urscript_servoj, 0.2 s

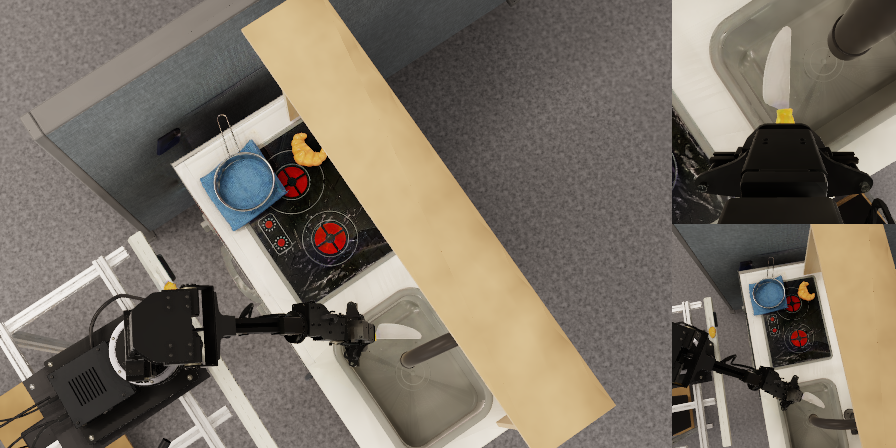R joints -27 13 28 3 36 0, 291 -154 40, 21 -12 -97, -50 -87 0, 25. Camera 206 -221 1662, 9 15 -99, 85 -53 0
servoj([-0.4734, 0.2249, 0.4863, 0.0441, 0.6239, 0.0032])
rq_move(139)

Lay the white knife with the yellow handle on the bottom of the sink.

servoj([-0.5386, 0.3256, 0.4707, 0.0771, 0.5083, -0.0808])
rq_move(255)
